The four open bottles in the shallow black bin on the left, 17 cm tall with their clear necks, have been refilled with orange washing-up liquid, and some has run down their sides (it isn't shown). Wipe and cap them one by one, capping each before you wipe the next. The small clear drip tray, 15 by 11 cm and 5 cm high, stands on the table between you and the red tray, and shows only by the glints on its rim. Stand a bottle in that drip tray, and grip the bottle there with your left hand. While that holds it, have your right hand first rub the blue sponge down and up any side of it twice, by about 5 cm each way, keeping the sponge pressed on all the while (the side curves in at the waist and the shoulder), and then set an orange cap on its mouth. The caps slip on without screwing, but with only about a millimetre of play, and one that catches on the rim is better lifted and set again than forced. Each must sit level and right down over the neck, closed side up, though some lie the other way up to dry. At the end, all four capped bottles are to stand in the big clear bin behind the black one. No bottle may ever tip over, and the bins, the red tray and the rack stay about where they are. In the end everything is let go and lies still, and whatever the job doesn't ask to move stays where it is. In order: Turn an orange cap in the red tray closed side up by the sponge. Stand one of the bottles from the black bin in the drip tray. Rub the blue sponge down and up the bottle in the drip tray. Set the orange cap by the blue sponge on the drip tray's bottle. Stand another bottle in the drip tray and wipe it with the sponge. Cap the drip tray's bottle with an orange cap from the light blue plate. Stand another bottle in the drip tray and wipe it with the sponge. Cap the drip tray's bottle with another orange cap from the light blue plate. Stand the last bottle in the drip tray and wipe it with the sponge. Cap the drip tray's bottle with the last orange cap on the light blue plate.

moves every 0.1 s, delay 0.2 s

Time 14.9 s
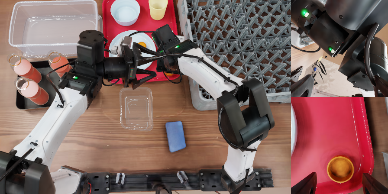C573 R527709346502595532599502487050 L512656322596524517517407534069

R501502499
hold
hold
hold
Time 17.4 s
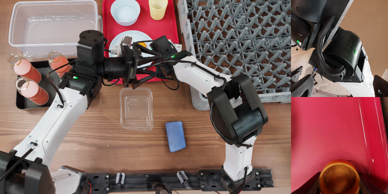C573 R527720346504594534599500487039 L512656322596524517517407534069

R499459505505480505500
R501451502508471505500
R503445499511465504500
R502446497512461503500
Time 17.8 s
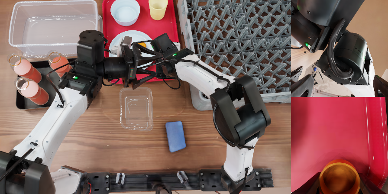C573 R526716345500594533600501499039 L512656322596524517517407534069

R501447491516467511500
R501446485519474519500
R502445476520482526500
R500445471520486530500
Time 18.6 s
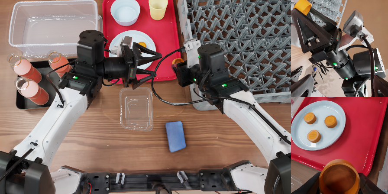C573 R530687338457568559589520541039 L512656322596524517517407534069

R498452461517485532500 L505495505495499497500
R498454460516485532500 L504494506495498496500
R489461465514483531500 L503494504496499497500
R481467470511482531500 L503497501496499498500
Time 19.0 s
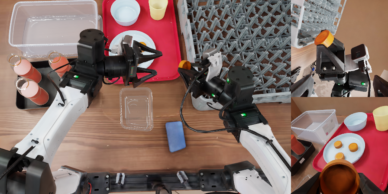C573 R533672329435534568576534555039 L513655323596523518515408535069

R480477483506486527500 L503499500497500498500
R482488496500490523500 L502499500
R485495502497493517500 L502501499
R489498506497496512500 L502503498
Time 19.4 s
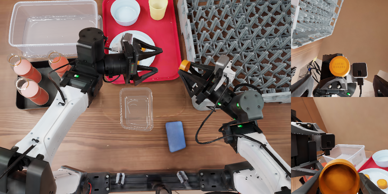C573 R529655321421488560553538576039 L513653325596520519512408537069

R495499505497498507500 L502502498
R498499503497500504500 L502502498
R500496501 L502502498
R500495500 L502503498
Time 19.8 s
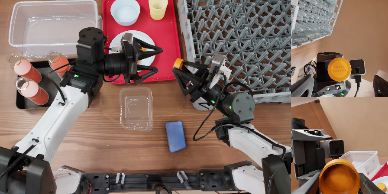C573 R525655323420480557544545578039 L513653325596520519512408537069

R500495500 L502503498
R500495499 L501503498
R500495499 L501503498
R500495499 L501503498
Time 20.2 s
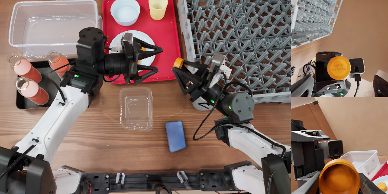C573 R525655323421479558544547577039 L513653325596520519512408537069

R500495499 L501503499
R500495499 L501503499
R500495499 L501503499
R500495499 L501503499
R500495499 L501503499
R500495499 L501502498
R500496499 L501502498
R500497499 L501502498
R499497500 L501502499
R499497500 L500502499
R500497500 L500502499
R500497500 L500502499
R499497500 L500502499
R499497499 L500502499
R500497500 L500502499
R500497500 L500503499
R499498500 L500503499
R499498500 L500503499
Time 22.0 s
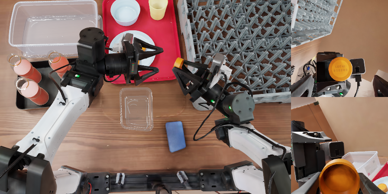C573 R525654323421479558544547577039 L514653325596519518511408538069

R500498500 L500503499
R500498500 L506504499499499501500
R499498500 L512505500500498501500
R499498500 L520506498499497501500
R499498500 L524508499498496502500
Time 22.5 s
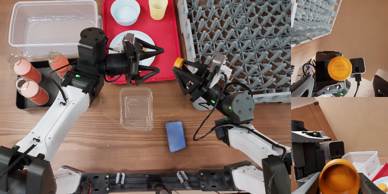C573 R525654323421479558544547577039 L515653324597519517511408537069

R499498500 L523511498496496502500
R499498500 L520511500496496502500
R500498500 L513510501496496502500
R500498500 L508509502496496502500
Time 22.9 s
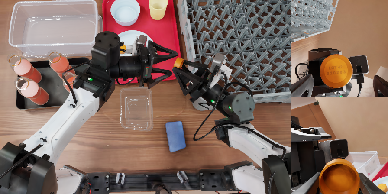C573 R525654323421479558544547577039 L524652321597518516511407535069

R500498500 L503507504498496502500
R500498500 L500507505499496502500
R500498500 L499507505499496502500
R499498500 L499506505499497502500
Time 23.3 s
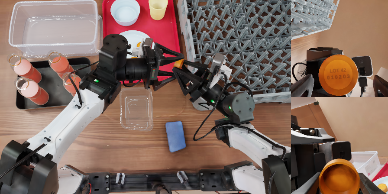C573 R525654323421479558544547577039 L527653320597519515512408537069

R500498500 L499506504499497502500
R500498500 L499506504499497501500
R500498500 L499506504499497501500
R500498500 L499506504499497502500
R499498500 L499507504499497502500
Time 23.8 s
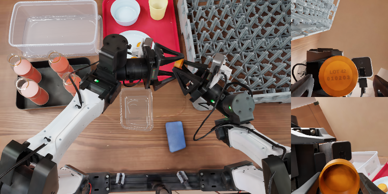C573 R525654323421479558544547577039 L527653320597519516512408537069

R500498500 L499507504499497502500
L498507504499497502500
L498507504499497502500
L498507504499497502500
L499507504499497502500
L499507504499497502500
L499506503
L499506502
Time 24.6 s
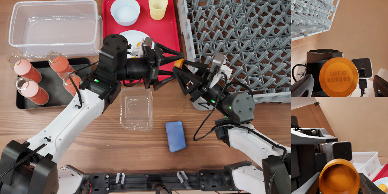C573 R525654323421478557543546577039 L527653321597519516511408537069

L499506502
L499506502
L499506502
L499506502
L499506502
L499505501
L499504501
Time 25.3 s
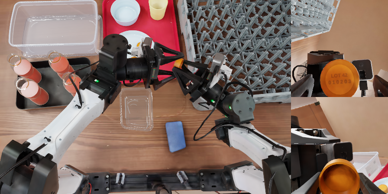C573 R525654323421478557543546577039 L527653321597519517512408538069

L500503500
hold
hold
hold
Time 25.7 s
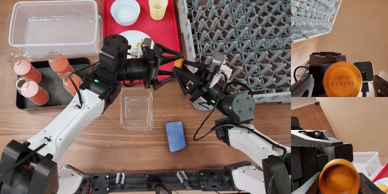C573 R525654323421478557543546577039 L527654321596520518512409539069

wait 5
L500499500500500500495
L500499500500500500495
L500499500500500500492
L500499500500500500492
L500499500500500500492
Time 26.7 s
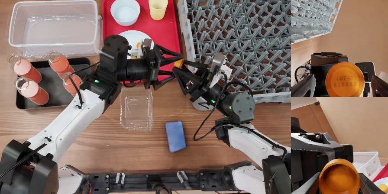C573 R525654323421478557543546577039 L527654321596520518512409539063

L500499500500500500492
L500499500501500500492
L500499501501500500492
L500499500501500500492
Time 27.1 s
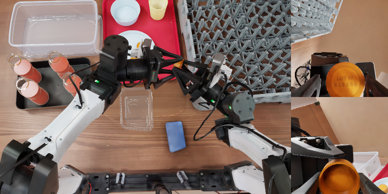C573 R525654323421478557543546577039 L527655321596521518512409539051

L500499500501500500492
L500499500501500500492
L500499500500500500492
L500499500500501499492
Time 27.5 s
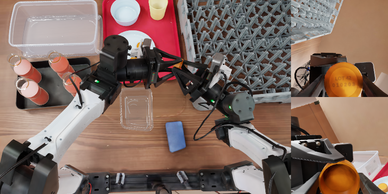C573 R525654323421479557543547577039 L527655321596521519512409539040

L500499500500501499495
L500499500500501500495
R500498500501500500521 L500499500500501500506
R500499500501500500521
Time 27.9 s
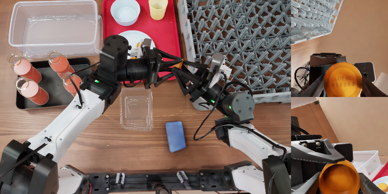C573 R525654323421479557543547577039 L527655321596521519512409539038

R500499500501500500512 L500498500
L500497500
R500502501 L500497500
R500502501 L500497500
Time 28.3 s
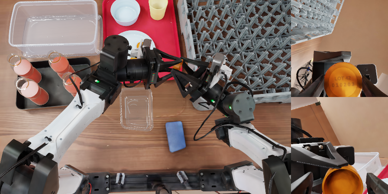C573 R525653322421478557543546578059 L527655321596521519513409539038

R509507494497500499500 L500497500
R519511488496500499500 L500496500
R528507487495502494500 L490491506503501498500
R531507490492503490500 L480485511505502497500
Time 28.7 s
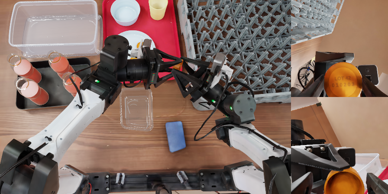C573 R526652322421477557543544578059 L527655321596521518513409539038

R529504491489505484500 L481493509511505501500
R525504493486506479500 L487502504517508505500
R526499497488508475500 L507516491526512511500
R529494502491510471500 L520523485533514514500
